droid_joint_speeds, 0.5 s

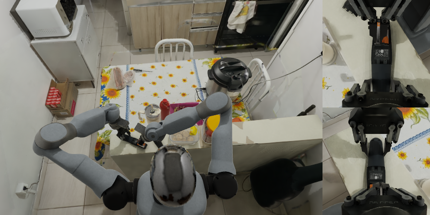R joints -138 -84 95 111 138 -27 38, 346 165 39, 22 37 -90, 87 -50 0, 5. L joints 115 41 -54 -107 -35 1 55, 379 238 16, -11 -18 -98, -86 50 0, 41. Camera -128 30 1229, 51 -2 -86, -7 -100 -2

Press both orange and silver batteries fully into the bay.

[0.09, 0.07, 0.04, 0.10, 0.08, -0.02, 0.03, 0.96, 0.00, 0.00, 0.00, 0.00, 0.00, 0.00, 0.00, 0.73]
